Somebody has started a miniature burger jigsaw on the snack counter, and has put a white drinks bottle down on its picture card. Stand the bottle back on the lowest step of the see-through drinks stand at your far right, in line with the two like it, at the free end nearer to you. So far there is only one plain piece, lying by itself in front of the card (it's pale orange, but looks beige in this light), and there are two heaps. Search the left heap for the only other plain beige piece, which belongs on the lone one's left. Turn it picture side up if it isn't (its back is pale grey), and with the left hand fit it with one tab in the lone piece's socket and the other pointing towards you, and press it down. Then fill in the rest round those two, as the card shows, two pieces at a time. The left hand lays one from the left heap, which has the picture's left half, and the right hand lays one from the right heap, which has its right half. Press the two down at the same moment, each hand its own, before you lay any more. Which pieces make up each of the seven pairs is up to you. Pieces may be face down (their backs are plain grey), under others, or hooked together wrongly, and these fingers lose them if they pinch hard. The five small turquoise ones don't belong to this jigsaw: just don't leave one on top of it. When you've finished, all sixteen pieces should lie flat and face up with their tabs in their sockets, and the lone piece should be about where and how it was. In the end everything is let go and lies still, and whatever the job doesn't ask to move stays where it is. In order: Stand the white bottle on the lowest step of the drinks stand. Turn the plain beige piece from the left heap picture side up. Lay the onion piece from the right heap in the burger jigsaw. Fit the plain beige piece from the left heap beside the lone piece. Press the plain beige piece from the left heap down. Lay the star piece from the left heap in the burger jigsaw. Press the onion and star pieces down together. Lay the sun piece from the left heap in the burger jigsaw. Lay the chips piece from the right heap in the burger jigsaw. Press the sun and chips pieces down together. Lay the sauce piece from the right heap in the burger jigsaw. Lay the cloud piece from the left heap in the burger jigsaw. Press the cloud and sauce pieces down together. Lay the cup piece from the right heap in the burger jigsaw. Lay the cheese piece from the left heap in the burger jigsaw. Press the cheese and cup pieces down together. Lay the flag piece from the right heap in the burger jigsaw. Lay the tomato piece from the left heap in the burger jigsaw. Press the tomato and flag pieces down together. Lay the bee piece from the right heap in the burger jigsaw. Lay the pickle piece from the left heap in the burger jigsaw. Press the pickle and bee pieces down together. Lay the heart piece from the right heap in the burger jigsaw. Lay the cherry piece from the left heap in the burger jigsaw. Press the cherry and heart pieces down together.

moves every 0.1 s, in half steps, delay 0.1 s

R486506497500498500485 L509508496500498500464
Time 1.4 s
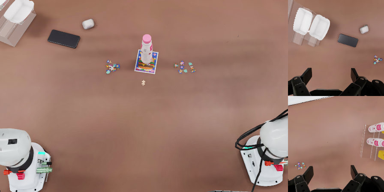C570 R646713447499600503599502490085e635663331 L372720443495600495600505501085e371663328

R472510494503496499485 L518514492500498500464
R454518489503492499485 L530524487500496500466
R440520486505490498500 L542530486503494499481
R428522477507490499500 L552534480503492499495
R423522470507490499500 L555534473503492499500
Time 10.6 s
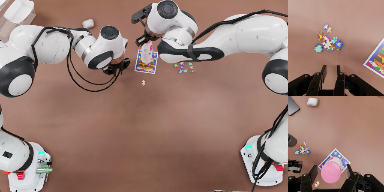C570 R502780420480594527580500560070e603673339 L467818396500600499592501540024e399675338

L491516491
L489510494
L490506497
L489502499
L489502499
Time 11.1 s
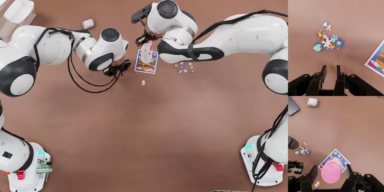C570 R502780420480594527580500560070e603673339 L467820395500600499592501540024e399676338

L489502499
L490500497
L493498496
L495496497
L496494498
L496494498
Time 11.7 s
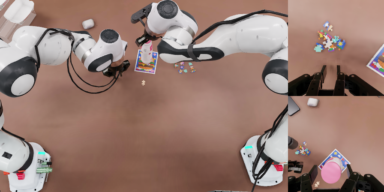C570 R502780420480594527580500560070e603673339 L466821395500600499592500540024e400676338

L496492498
L496492498
L498494499
L498494499
hold
hold
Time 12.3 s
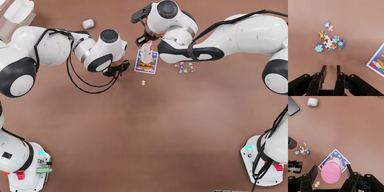C570 R502780420480594527580500560070e603673339 L466821394500600500592500540024e399675338

hold
hold
hold
R501500498500500500460
R501500498500500500460
R501500498500500500460
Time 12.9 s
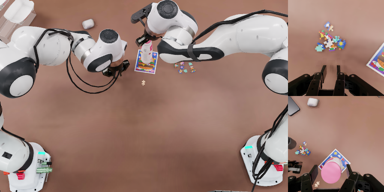C570 R502780420480594527580500560060e603673339 L466820394500600500592500540024e399675337

R501500498500500500460
R501502498500500500460
R501502498500500500460
R501502498500500500460
hold
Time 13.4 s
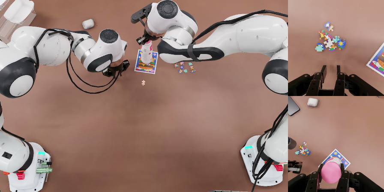C570 R502780420480594527580500560041e603673339 L466820394500600500592500540024e399675337

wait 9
R501494498
R501486498
R501468498
R501452498
R501426498
R500402500
R499404502
R498418504
R500440500
R498458499
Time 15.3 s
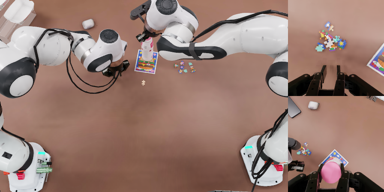C570 R502773420482594528580498560041e604671337 L466820394500600500592500540024e399675337

R496464498497500505490
R496464498497498505490
R496466500
R500470500
R500482500
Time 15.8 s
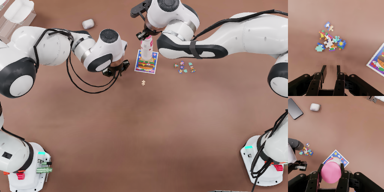C570 R502769420480594527580500560041e605671336 L466820394500600500592500540024e399675337

R500494500
hold
R498508499
R498508499
R497508501
R497508501
R497508501
R497508501
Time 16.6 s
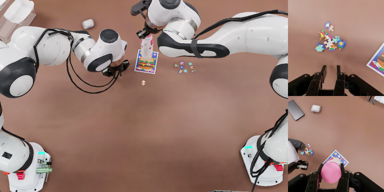C570 R502767420479594527579500561041e606670335 L466820394500600500592500540024e399675337

R497506501
hold
hold
R496498503
R496496503
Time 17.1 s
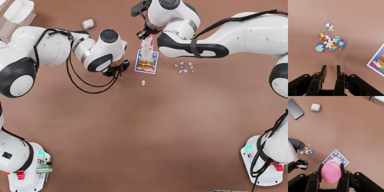C570 R502768420480594527579500561041e606670335 L466820394500600500592501540024e399675337

R496496503
R496496503
hold
R502490501
R506482501
R522474501500502500490
R540466501
R559464500496518495490
